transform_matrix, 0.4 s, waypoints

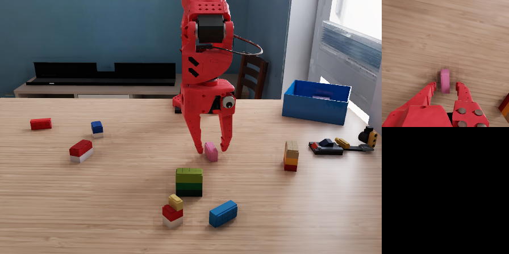R 195 12 22, 1 0 -100, -19 98 0, 27. Camera 652 -14 245, -92 -1 -40, -1 100 0
matrix: -0.981 -0.192 0.007 0.195 -0.192 0.981 0.003 0.012 -0.008 0.002 -1.000 0.022; gripper: 0.027

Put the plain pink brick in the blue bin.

matrix: -0.980 -0.198 0.003 0.194 -0.198 0.980 0.003 0.017 -0.003 0.003 -1.000 0.020; gripper: 0.012
